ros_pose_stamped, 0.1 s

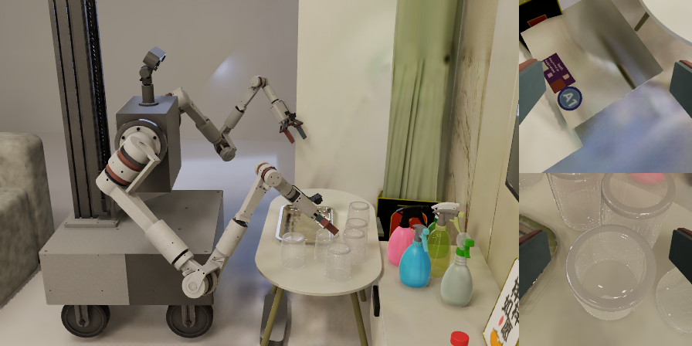R 654 -304 112, 66 27 -70, 38 -92 0, 78. L 608 488 154, 51 -43 -74, -64 -77 1, 78. Base. Camera 444 -1883 867, 0 94 -34, 100 1 0
right_pose: {position: {x: 0.6536, y: -0.3036, z: 0.1115}, orientation: {x: -0.905, y: -0.178, z: -0.379, w: 0.077}}
right_gripper: {position: 0.0776}
left_pose: {position: {x: 0.6077, y: 0.4884, z: 0.1539}, orientation: {x: 0.878, y: -0.317, z: 0.337, w: 0.126}}
left_gripper: {position: 0.0781}
base: {forward: 0.0000, left: 0.0000, turn_left: 0.000}

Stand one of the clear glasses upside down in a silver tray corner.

right_pose: {position: {x: 0.6545, y: -0.3038, z: 0.1013}, orientation: {x: -0.905, y: -0.178, z: -0.379, w: 0.077}}
left_pose: {position: {x: 0.6077, y: 0.4884, z: 0.1538}, orientation: {x: 0.878, y: -0.316, z: 0.336, w: 0.127}}
base: {forward: -0.0001, left: -0.0002, turn_left: -0.001}
